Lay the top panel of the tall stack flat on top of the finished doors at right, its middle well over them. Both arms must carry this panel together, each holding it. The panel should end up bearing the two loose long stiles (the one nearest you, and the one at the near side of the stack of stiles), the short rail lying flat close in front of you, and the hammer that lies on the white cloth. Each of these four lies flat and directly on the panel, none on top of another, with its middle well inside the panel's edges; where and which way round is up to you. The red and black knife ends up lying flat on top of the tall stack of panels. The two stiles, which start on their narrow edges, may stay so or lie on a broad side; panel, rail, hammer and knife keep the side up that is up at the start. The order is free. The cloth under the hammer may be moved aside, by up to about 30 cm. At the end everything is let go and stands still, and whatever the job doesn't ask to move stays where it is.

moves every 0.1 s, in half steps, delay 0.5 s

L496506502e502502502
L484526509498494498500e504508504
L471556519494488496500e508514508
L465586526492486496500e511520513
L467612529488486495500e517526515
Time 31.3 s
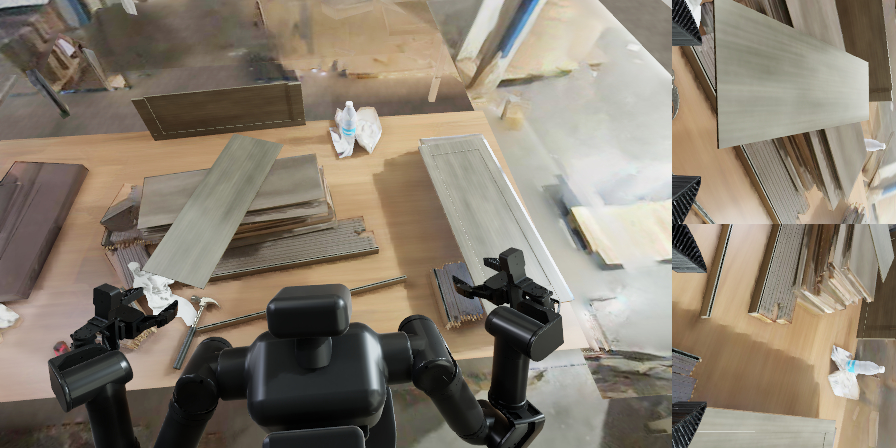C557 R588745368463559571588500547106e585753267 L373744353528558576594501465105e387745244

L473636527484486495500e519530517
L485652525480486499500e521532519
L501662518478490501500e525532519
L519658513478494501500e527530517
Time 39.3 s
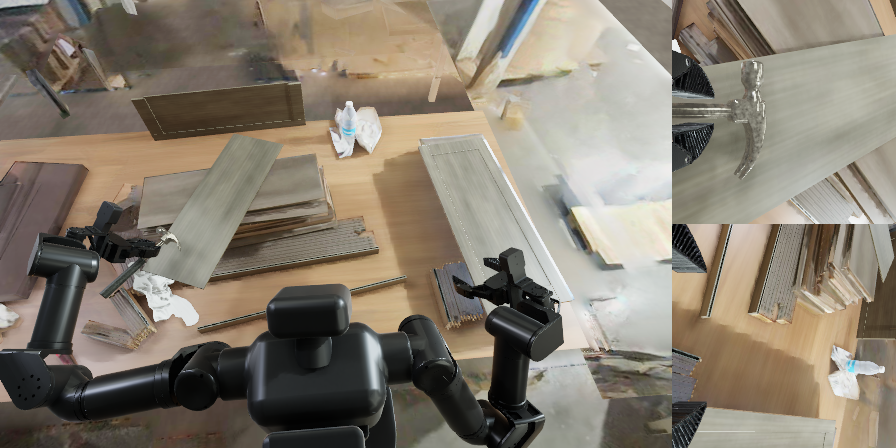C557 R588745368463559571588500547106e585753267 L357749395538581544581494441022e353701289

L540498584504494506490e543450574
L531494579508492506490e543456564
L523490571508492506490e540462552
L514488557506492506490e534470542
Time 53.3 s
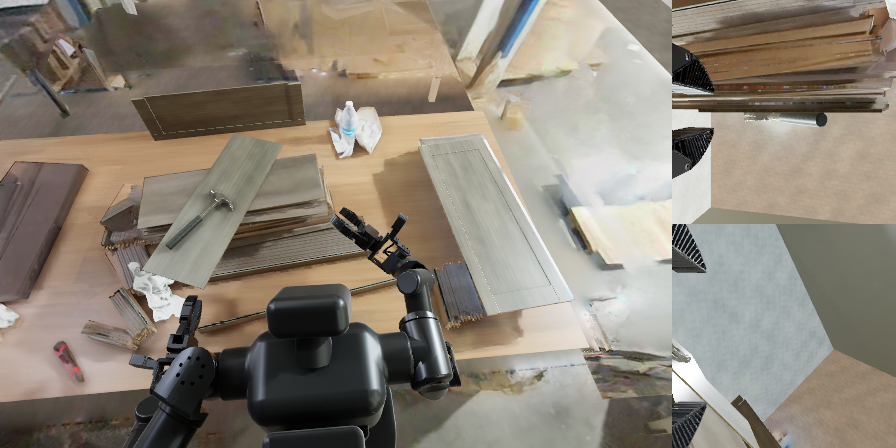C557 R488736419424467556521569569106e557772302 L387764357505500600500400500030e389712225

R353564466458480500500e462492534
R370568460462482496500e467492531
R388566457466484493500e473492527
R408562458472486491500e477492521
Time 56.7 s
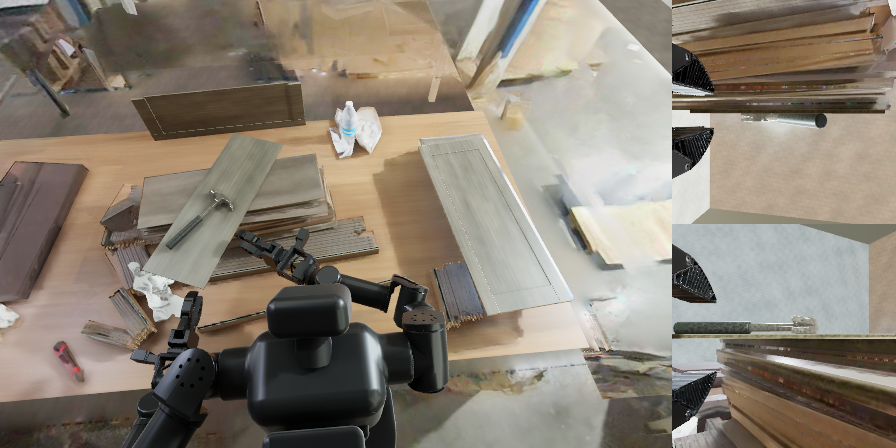C557 R413764411413500549500600500055e546757343 L387764361505501600500400501030e387715227

R474498507500494500500 L501500530
R474500509 L501500530
R478500509502496500500 L501502526
R478500505e481480517 L501502522
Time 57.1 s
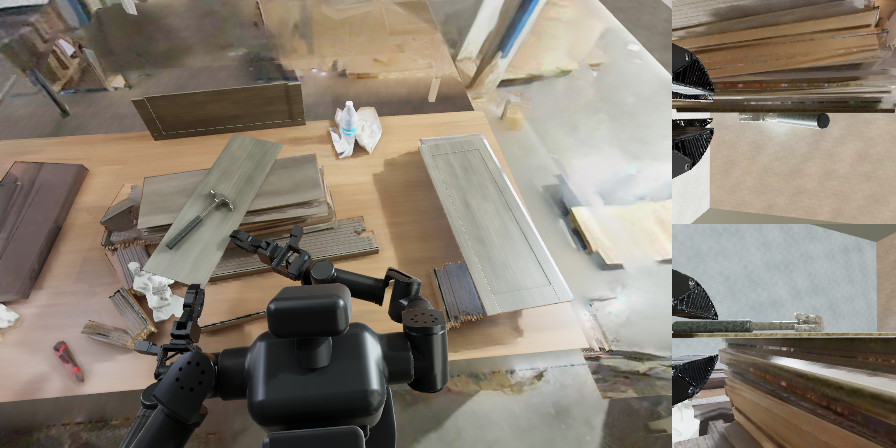C557 R407764412411500545500600500031e542754347 L388764368505500600500400500030e384720230

R486500505e487482515 L501502516
R488498501 L502500510
R494500500500500500469 L500502504500500500470
R498500500500500500469 L500502502500500500470
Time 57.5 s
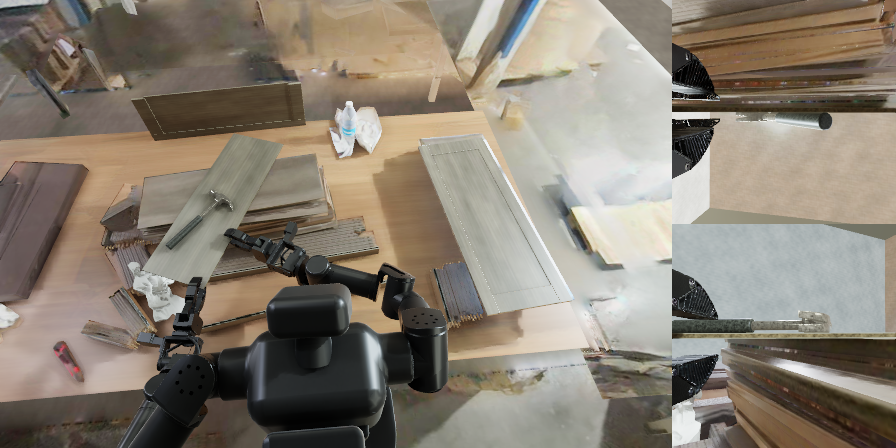C557 R402764414409500542500600500031e537752349 L388764373505500600500400500030e382724233

R500500500500500500478 L500502502500500500479
R500500500498500500495
hold
hold
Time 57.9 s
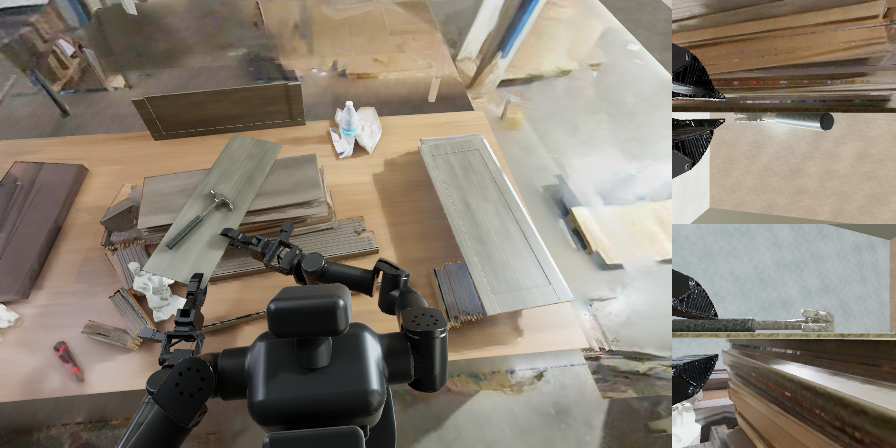C557 R400764415409500542500600500023e535750351 L388764375505500600500400500022e381726235

R500498498 L498496500
R500494498 L498492500
R500480498 L500480500
R500468500 L500468500
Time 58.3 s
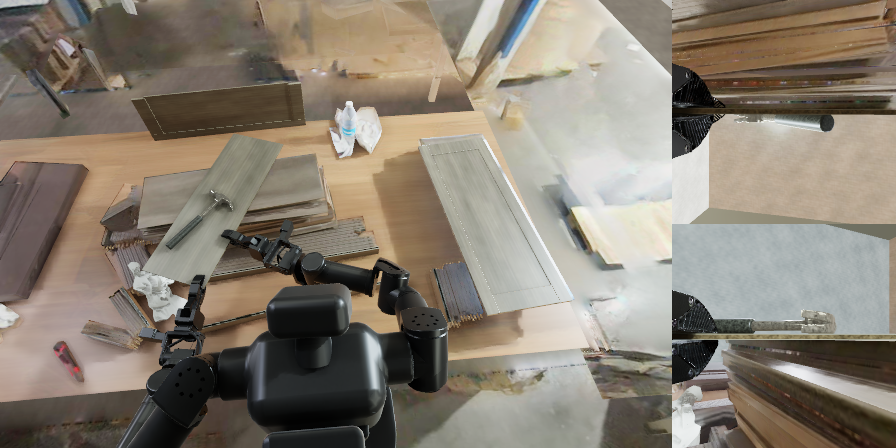C557 R400764415409500542500600500005e535749351 L388764376505500600500400500005e381726235

R498454500e509482516 L498456500
R498442500e511478521 L498446500
R498442500506498502496 L498450502
R496448500506498504496 L498458502
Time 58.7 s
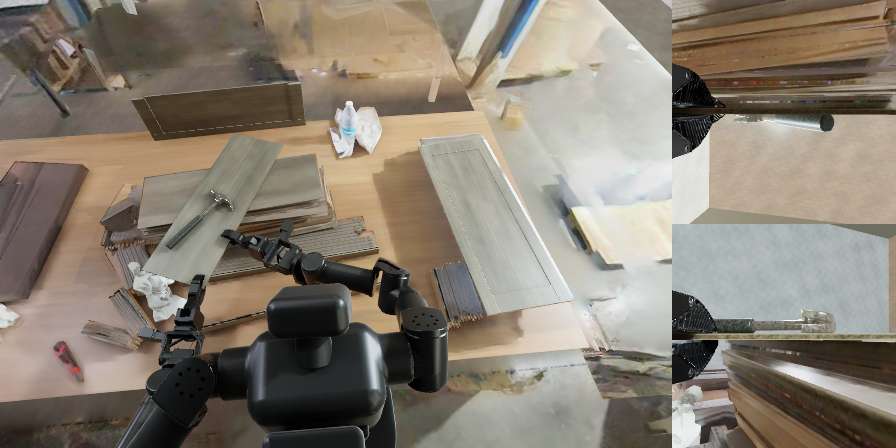C557 R400763415409501542501600499005e535749352 L389763376505501600500400501005e381725234

R496464500 L498474500
R498472500 L498484500
R498476502 L498490502
R498476502 L498490502
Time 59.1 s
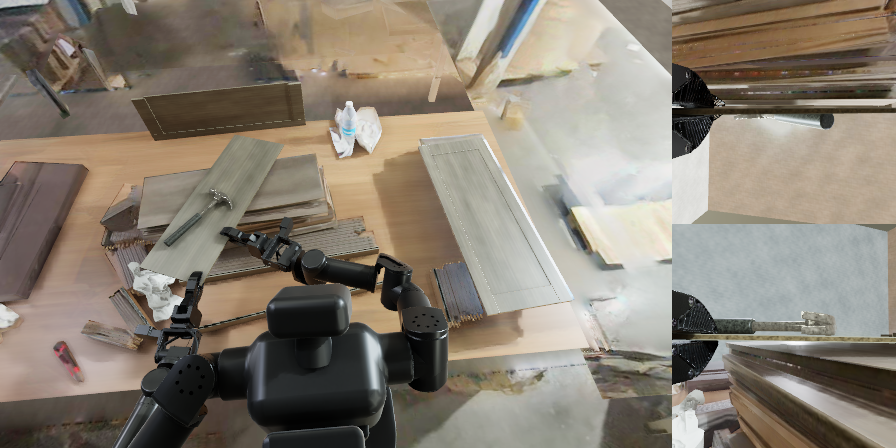C557 R400759414409503542502600497006e537747354 L389757375505502600499400502006e382722233

R498476502 L498490502
R498476502 L498490502
R498476502 L498490502
R498476502 L498490502
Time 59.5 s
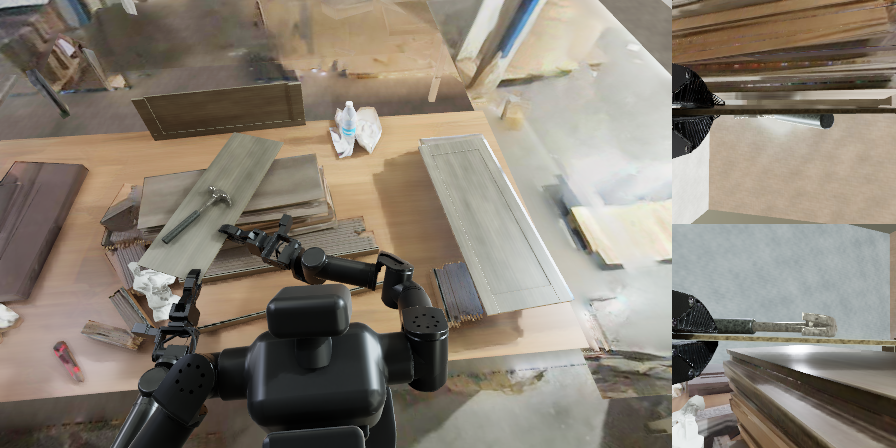C557 R400756414409502541502600498006e537746354 L389754375505502600500400502006e382721232

R498480500 L498494500
R498486500
R498492500
R498492500
R498492500
R510492502502504500495 L506502504500504500495
R522494507502508500495 L512502511500508500495
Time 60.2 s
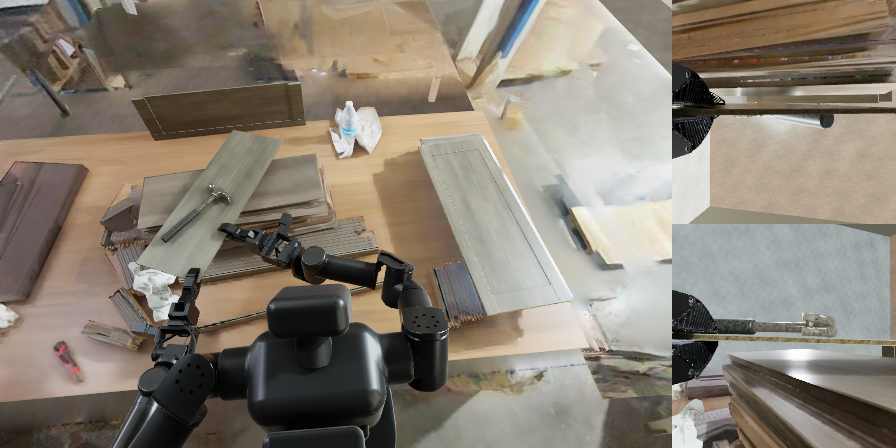C557 R400754415409501541501600499006e538746355 L388753376505500600500400500006e382721232

R530496509500510502495 L517504515498510500495
R530498509500510502495 L517504515498510500495
R528496511500510500495 L517504517500510500495
R528496511500510500495 L517504517500510500495
R530496509500510502495 L517502515498510500495
R528496507500508502495e518498501 L517504513498510500495
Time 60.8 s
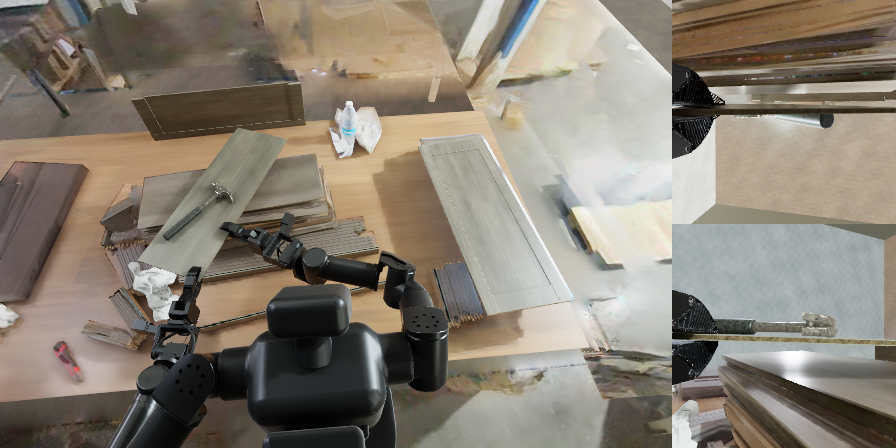C557 R403754416411501545501600499006e540747354 L390752377509500600500400500006e380721234

R528496507502508500495e518494503 L517504513500510500495
R528496509502508500495 L517504515500510500495
R528496509502510500495 L519504515498510500495
R530498509502510500495 L519504515498510500495
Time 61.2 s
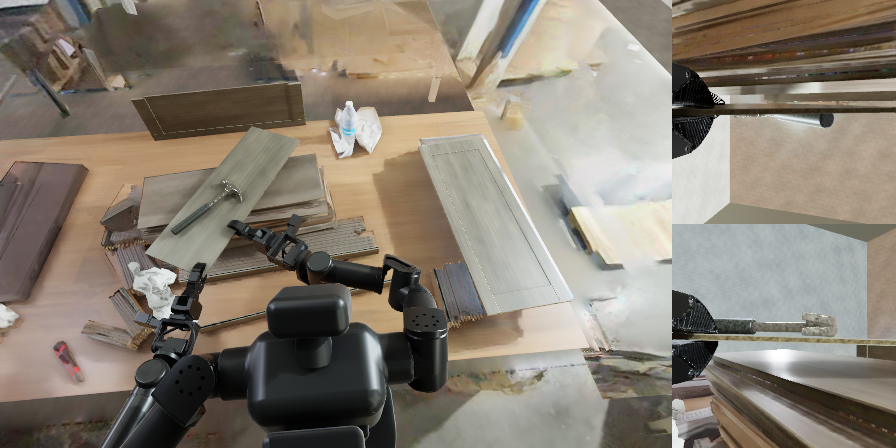C557 R408754418414501550501600499006e543748353 L393752380515500599500400499006e377722237

R530496507502510500495 L519504515498510500495
R530496509500510500495 L521504515500510498495
R530498509500510500495 L521504515500510498495
R528496507502508500495 L519504513498510500495
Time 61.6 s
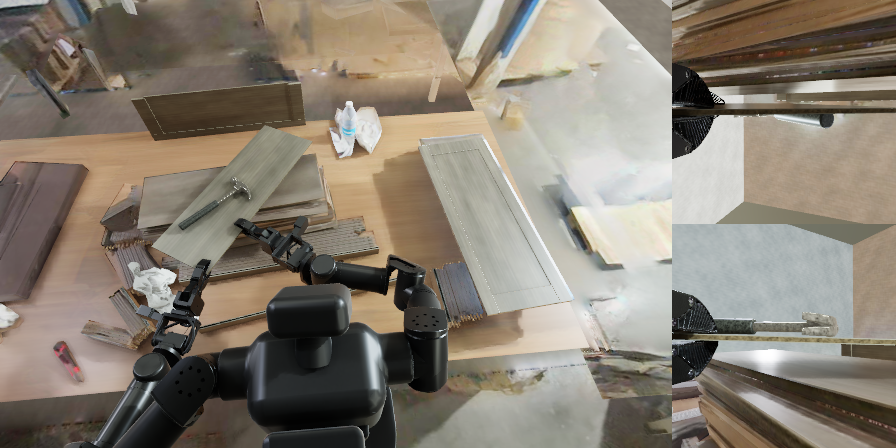C557 R414754419417501556500600499006e547748352 L396752383522500597500400500006e373722241

R528496507502508500495 L519502513498510500495
R530496507502510500495 L521502515500510500495
R532496507500510500495 L521502515500510500495
R532498507500510502495 L521504515498510500495
